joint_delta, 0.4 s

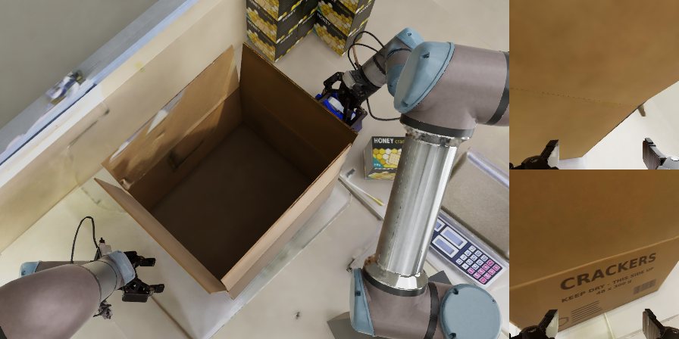R joints 54 -38 98 -122 -58 -311, 572 -388 274, 3 66 -75, 100 -9 -4, 87. L joints 96 -38 115 -130 -141 -83, 405 214 277, -36 -78 -51, -85 4 53, 88. Camera 167 73 1574, 27 -15 -95, -49 -87 0

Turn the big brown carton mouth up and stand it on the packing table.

done
